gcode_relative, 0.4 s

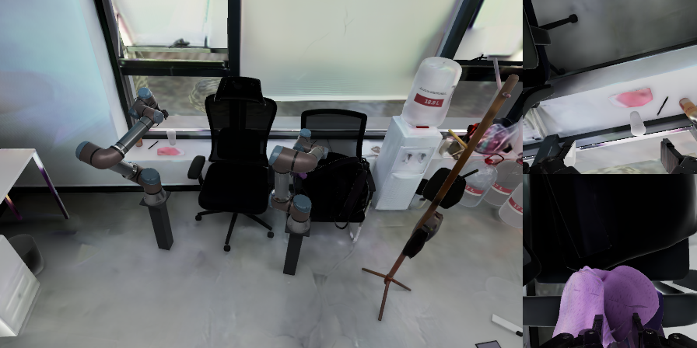R 401 -445 327, 1 0 -100, -98 -18 -1, 32. L 377 566 588, 48 2 -88, -1 100 2, 87. Camera -1464 -446 1932, 73 11 -68, 19 -98 5

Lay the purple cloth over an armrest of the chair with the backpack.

T1 G91 G1 X0.1 Y0.0 Z-2.8 A0.0 B0.0 C0.0 S0.0
